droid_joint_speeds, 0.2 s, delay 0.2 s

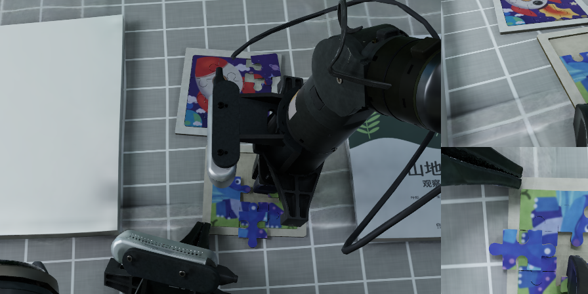R joints 40 112 -66 21 41 -66, 265 -15 30, 1 29 -96, 100 -1 1, 6. L joints -84 116 -25 -70 -66 4, 210 50 14, 88 -23 -42, -26 -97 -1, 0. Camera -25 19 711, 43 2 -90, 1 -100 -2

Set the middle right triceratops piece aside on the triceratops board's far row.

[0.02, 0.00, -0.02, -0.05, 0.02, 0.06, 0.98, 0.00, 0.00, 0.00, 0.00, 0.00, 0.00, 1.00]
